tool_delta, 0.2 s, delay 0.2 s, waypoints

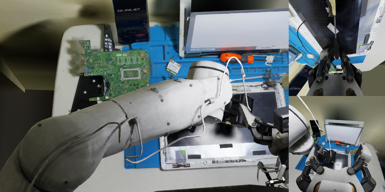R 243 840 189, -22 25 94, 98 2 22, 120. L 106 1033 183, -1 100 0, -18 0 -98, 14. Camera 1057, 0 98 22, 100 0 0

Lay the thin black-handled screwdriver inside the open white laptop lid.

L500501504500500500486
